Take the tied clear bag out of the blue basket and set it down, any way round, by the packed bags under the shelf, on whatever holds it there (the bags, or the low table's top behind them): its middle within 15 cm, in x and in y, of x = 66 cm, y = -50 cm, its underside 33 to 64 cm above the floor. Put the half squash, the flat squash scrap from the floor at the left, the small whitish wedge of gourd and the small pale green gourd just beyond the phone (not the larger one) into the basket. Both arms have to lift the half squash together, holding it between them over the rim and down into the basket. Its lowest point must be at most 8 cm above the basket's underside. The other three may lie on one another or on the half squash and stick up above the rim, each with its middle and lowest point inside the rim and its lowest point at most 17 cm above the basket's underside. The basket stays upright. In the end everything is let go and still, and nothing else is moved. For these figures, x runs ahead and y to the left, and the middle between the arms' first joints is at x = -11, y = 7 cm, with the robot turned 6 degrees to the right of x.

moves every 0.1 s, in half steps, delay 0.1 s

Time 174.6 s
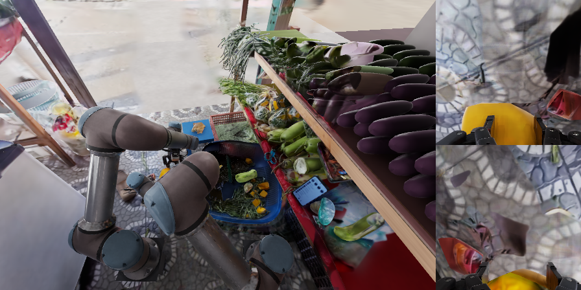C550 R428756362518597516403515521073 L435750403489586451597500478052

R501364506 L500366496
R503364506 L502366496
R503362506 L504366496
R512364505 L514368495
R522366502 L523370492
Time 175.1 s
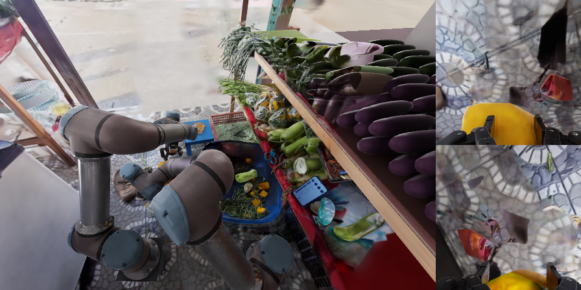C550 R428737362519597516403515521073 L435731403489586450597500478052

R540372498 L541376490
R556380497 L555382487
R574392493 L571392483
R585400490 L583400480
R589412490 L587410480
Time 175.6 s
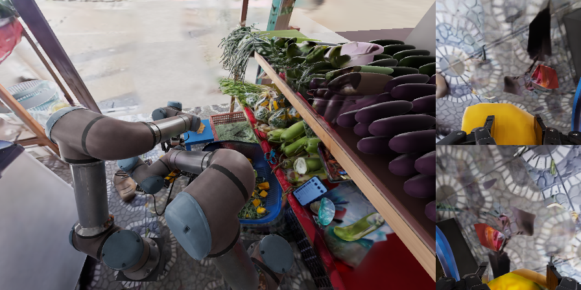C550 R434719361518597516403515521073 L442714402489586451597500478052

R589420490 L589418480
R568440494 L567440484
R548460498 L545458488
R528476499 L525474490
R514486503 L513484493
